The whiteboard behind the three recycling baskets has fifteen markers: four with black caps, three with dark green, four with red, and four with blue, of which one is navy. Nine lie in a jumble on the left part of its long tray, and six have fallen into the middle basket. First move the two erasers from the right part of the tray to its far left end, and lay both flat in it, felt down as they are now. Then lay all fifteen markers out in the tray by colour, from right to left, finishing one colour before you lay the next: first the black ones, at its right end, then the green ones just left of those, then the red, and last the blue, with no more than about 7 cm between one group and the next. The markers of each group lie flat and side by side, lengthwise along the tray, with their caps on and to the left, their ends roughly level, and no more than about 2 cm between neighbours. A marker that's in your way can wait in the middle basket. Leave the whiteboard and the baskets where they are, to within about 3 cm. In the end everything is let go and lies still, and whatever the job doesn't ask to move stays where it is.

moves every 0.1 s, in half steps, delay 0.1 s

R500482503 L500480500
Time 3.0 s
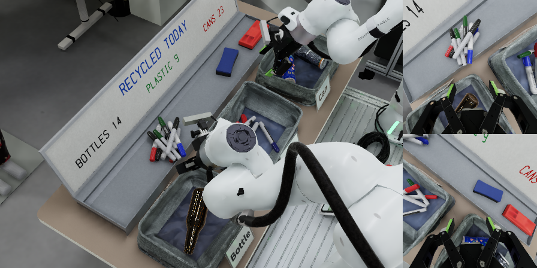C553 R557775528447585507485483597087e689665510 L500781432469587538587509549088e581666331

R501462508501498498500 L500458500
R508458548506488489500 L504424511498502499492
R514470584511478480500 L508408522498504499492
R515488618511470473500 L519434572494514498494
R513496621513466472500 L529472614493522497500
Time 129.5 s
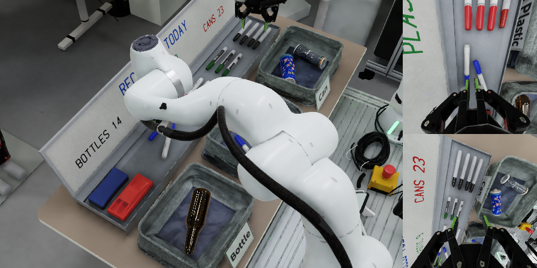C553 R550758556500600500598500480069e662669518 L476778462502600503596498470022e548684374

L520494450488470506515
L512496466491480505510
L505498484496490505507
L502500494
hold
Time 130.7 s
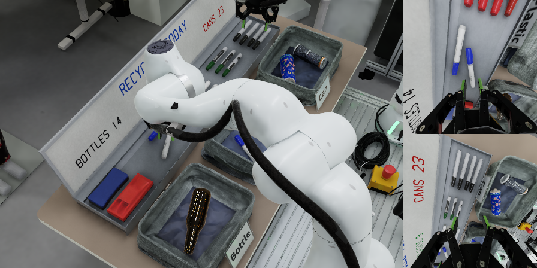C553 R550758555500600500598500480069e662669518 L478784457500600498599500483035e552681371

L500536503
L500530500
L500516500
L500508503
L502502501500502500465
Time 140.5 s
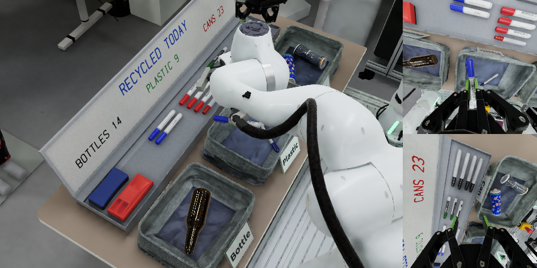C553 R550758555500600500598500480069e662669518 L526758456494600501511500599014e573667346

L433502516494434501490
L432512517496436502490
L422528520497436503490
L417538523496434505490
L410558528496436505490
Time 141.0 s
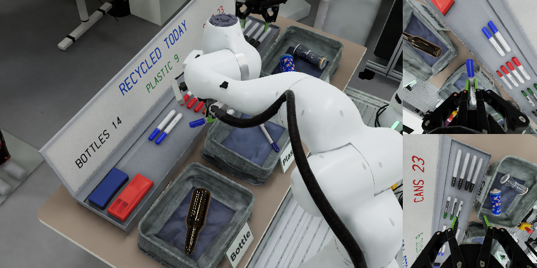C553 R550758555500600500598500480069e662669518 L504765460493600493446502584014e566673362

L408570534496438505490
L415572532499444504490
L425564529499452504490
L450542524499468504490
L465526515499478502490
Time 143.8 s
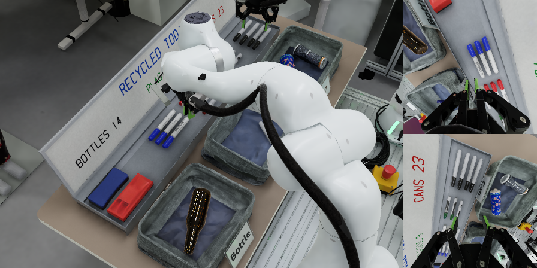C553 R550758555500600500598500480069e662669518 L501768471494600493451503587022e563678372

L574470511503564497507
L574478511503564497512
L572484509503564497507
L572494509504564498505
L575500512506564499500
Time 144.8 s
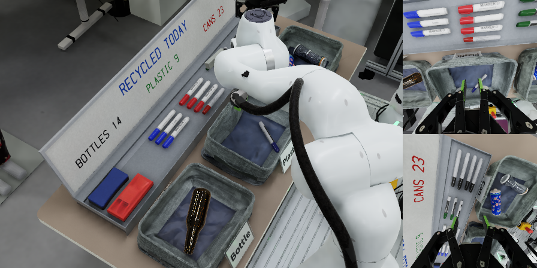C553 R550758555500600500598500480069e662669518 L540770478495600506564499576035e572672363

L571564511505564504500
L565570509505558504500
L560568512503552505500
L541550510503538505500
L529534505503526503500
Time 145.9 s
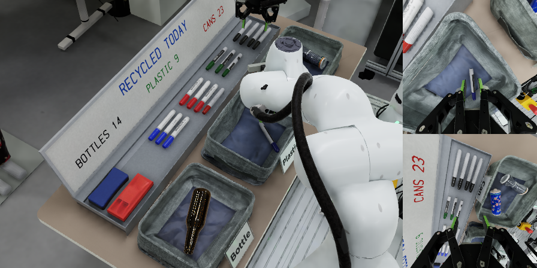C553 R550758555500600500598500480069e662669518 L556787481496599512593500537035e573673367

L495550509
L495550509
L496538505
L497528503
L497514503
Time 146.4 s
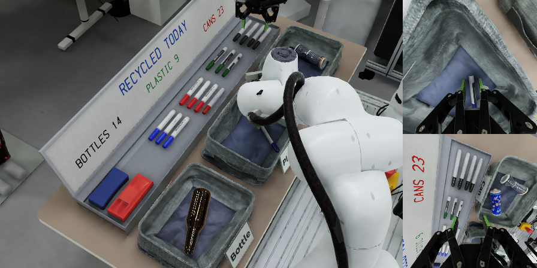C553 R550758555500600500598500480069e662669518 L556798482496599512593499536035e572676372

L496508502
L497504500500500503465
L499502502500500503465
L500502500502500501469
L500502500500500500479
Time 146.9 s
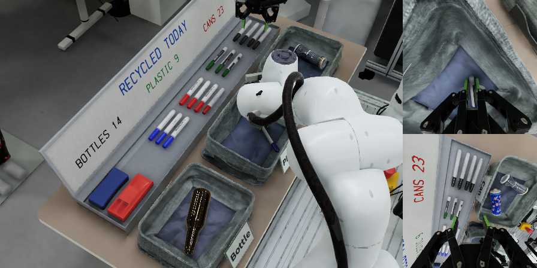C553 R550758555500600500598500480069e662669518 L556799482495599512593500537014e572676372

L498488499500500500486
L498474499500500500486
L493446497500502500486
L485432493500506500490
L457418486498516499490
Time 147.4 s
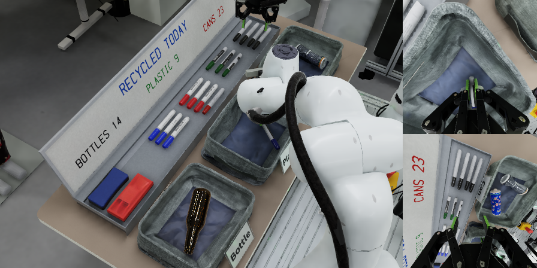C553 R550758555500600500598500480069e662669518 L554790482495599513594500535014e572674368

L437414480498526499490
L420412479498532499490
L420416479498534499490
L407436484497540497490
L394450488498548499490
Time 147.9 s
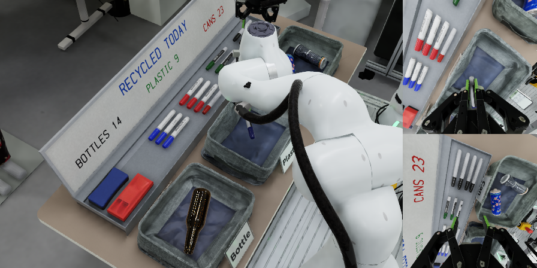C553 R550758555500600500598500480069e662669518 L534769477499599512600501505014e570672362

L384474494500554497490
L386490498500556497490
L388516502500554497490
L388532505501554498490
L427558505503538497490
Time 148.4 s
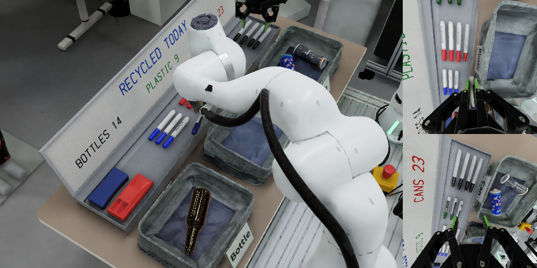C553 R550758555500600500598500480069e662669518 L503769476505599511590500456014e561676367

L456570503503522497490
L489560504503510500490
L497542503
L500514500
hold
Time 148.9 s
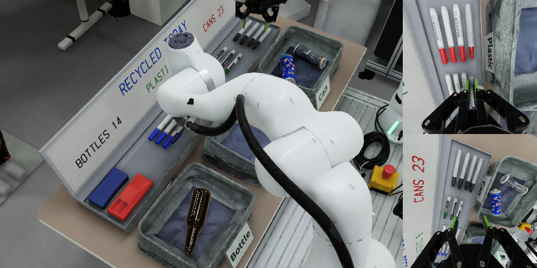C553 R550758555500600500598500480069e662669518 L498782476507599512586500448014e555680373

hold
hold
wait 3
L501516498
L501532498
L500538500
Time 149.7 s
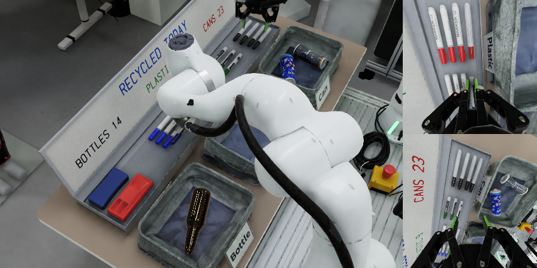C553 R550758555500600500598500480069e662669518 L498784475508599511585499448014e555681373

L500530503
L499510502
L500504500
L499500502499500502514
hold
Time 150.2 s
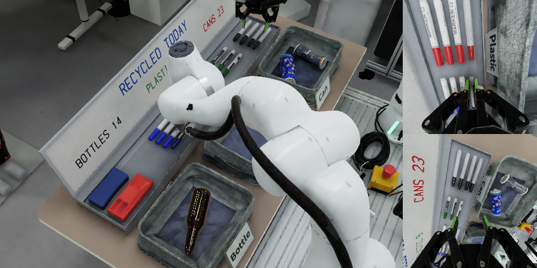C553 R550758555500600500598500480069e662669518 L498788476508599512585500448014e554682374

L499486502
L498474499500500500494
L499454494499496502488
L499444492497494500492
L495428478490482502500
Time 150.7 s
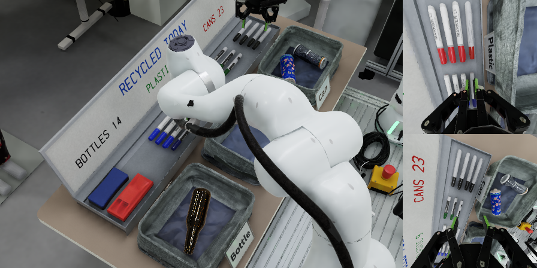C553 R550758555500600500598500480069e662669518 L498780475507599512586500450016e556680372

L491418467486470504500
L490414458484464507522
L493420461487464507522
L491444470488472506540
L494460479492480504540
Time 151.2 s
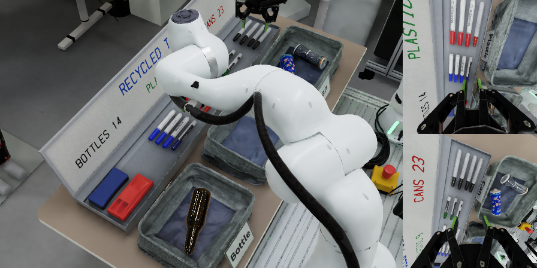C553 R550758555500600500598500480069e662669518 L495759466501600501598499478044e559676367

L498482490496490502530
L500494497499498502520
L498502499499500502511
hold
hold
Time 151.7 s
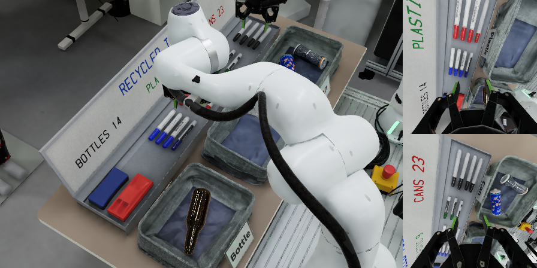C553 R550758555500600500598500480069e662669518 L495758465501600500598499481070e560676366

hold
hold
hold
hold
hold
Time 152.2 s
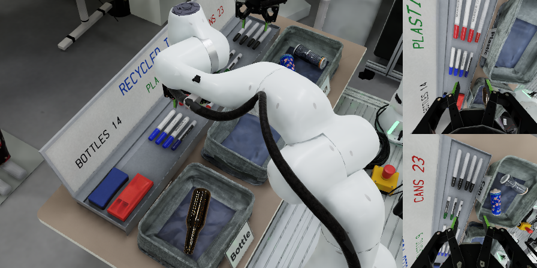C553 R550758555500600500598500480069e662669518 L495758465500600500598500481070e560676367

hold
hold
hold
hold
hold
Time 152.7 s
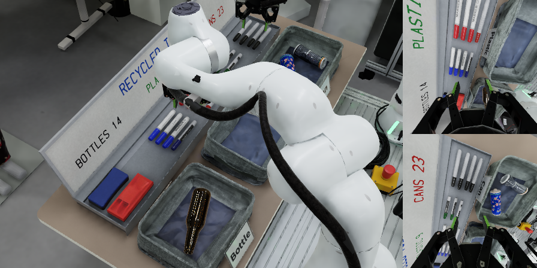C553 R550758555500600500598500480069e662669518 L495758465500600500598500481070e560676367

hold
hold
hold
hold
hold
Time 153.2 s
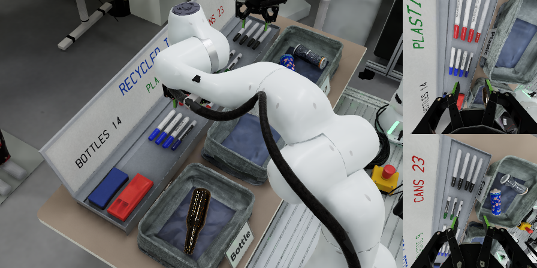C553 R550758555500600500598500480069e662669518 L495758465500600500598500481070e560676367

done
